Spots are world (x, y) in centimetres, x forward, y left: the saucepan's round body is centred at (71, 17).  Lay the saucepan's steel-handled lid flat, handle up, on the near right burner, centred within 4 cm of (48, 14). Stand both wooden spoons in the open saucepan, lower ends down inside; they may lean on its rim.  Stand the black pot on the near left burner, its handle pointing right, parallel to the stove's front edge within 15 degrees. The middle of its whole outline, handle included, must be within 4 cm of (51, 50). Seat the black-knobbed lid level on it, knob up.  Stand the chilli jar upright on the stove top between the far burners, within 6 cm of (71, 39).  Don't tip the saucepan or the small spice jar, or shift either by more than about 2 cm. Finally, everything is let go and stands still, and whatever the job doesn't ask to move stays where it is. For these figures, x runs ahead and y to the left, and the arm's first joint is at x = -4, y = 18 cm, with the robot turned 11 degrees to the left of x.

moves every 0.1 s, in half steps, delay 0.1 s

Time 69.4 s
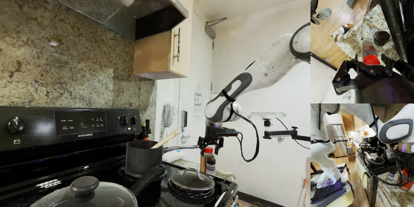C498 R576565470496598519404501473086e618451358

R490510517502498504460
R493508512500498503460
R496504512500498500460
R498500509500498500460
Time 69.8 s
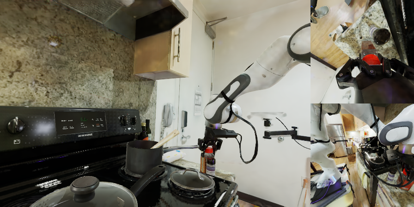C498 R575566472494598520404499473058e617451359

R501498506500498500460
R500498503500500500460
R502498501500500500460
hold
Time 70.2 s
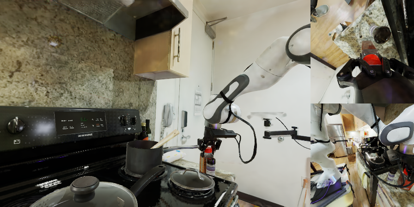C498 R575566473494598520404499472058e617452359

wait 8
R501476498
R502452501
R507412500500496500490
R514378495498494499490
R521340488498490499490
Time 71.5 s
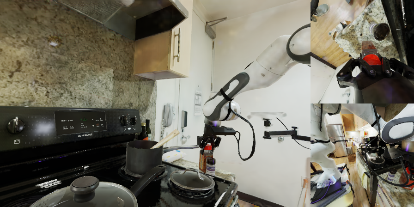C498 R575561474493598520404499472058e618451358

R526316482498486499490
R528304476498484499490
R529304472500482497490
R511330436500476497490
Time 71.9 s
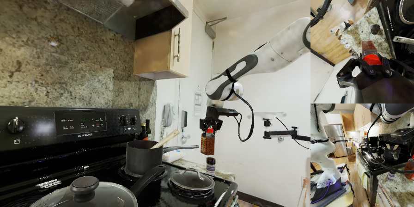C498 R577531473491598520407498464058e624446349

R492358401500470497490
R469412362500466497490
R449450332500464497490
R436484315500464497490
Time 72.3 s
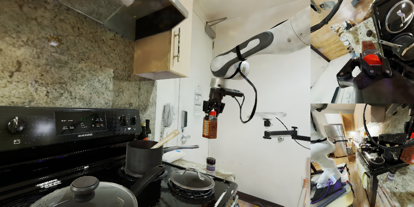C498 R572512460487598518414498450058e629443337

R435500306501464496490
R429506312501466496490
R424506318502466497490
R414506331502468497490
